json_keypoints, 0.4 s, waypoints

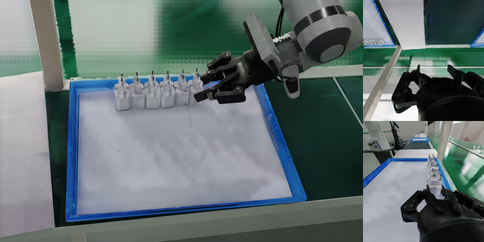R 471 -177 39, 2 90 -44, 100 -2 2, 39. L 352 435 404, 50 0 -87, 1 100 0, 87. Camera -241 30 706, 67 -17 -72, -16 -98 8
{"right": {"points": [468.2, -284.3, 92.7, 441.5, -176.3, 38.9, 500.5, -177.3, 40.0]}, "left": {"points": [292.4, 435.5, 508.2, 352.2, 488.9, 404.0, 351.5, 381.4, 403.9]}}

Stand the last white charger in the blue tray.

{"right": {"points": [469.7, -283.5, 91.3, 429.5, -175.3, 37.4, 515.1, -176.7, 38.8]}, "left": {"points": [292.4, 435.5, 508.2, 352.2, 489.0, 404.0, 351.4, 381.4, 403.9]}}
